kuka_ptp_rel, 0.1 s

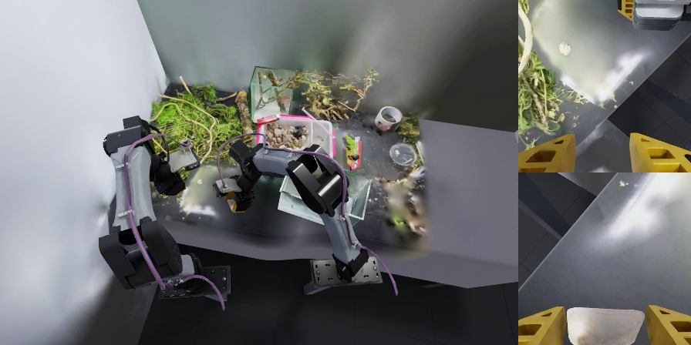R joints 40 126 83 -43 -41 -70, 243 116 24, -38 54 -75, 90 42 -15, 48. L joints 15 83 77 -81 13 75, 252 258 190, 11 -22 -97, -87 -49 1, 32. Camera -104 45 891, 47 -3 -88, -7 -100 0

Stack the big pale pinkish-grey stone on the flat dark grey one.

R: PTP_REL {A1 -0.02, A2 -1.58, A3 0.46, A4 -1.59, A5 0.55, A6 0.52}
R: GRIP(45.0)
L: GRIP(30.7)
